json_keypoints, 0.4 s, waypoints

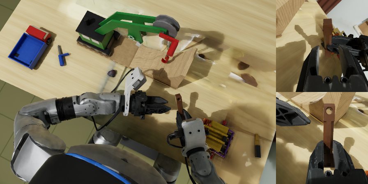R 228 -90 75, 72 54 -44, 63 -77 9, 15. L 227 -36 92, 41 -89 -17, -55 -40 73, 31. Camera 107 -5 712, 19 9 -98, 43 -90 0
{"right": {"points": [141.5, -154.3, 128.4, 216.8, -76.5, 73.7, 238.6, -103.3, 76.6]}, "left": {"points": [177.4, 71.3, 112.6, 212.9, -46.1, 110.8, 241.0, -26.0, 73.5]}}

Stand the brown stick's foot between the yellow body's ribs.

{"right": {"points": [139.4, -151.1, 129.6, 219.2, -77.9, 77.0, 231.9, -93.3, 78.5]}, "left": {"points": [177.4, 71.3, 112.7, 212.7, -46.2, 111.2, 241.3, -25.8, 73.3]}}
